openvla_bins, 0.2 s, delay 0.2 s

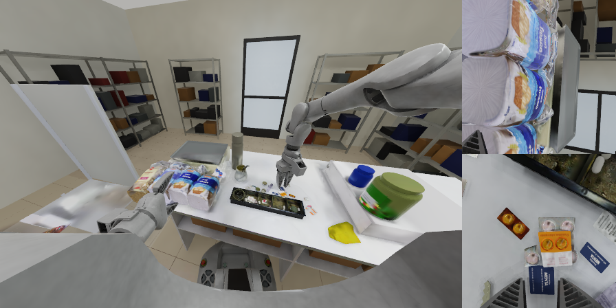R 287 175 725, 1 85 53, -98 12 -18, 29. L -224 135 499, 1 -20 98, -2 -98 -20, 119. Base. Camera 568, -1 -84 -54

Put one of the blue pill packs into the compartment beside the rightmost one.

128 129 129 128 128 128 62 128 128 128 128 128 128 253 128 128 128
